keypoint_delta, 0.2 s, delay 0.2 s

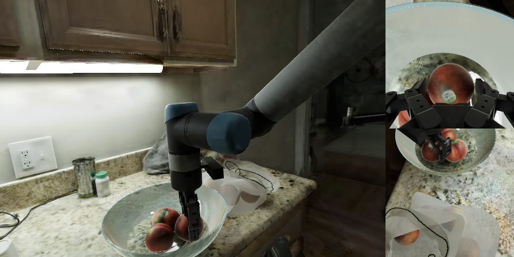R -28 332 475, 0 100 0, 23 0 -97, 75. Camera 380, -1 18 98, 100 6 0

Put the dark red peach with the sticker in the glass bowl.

R503418498497499510502499491
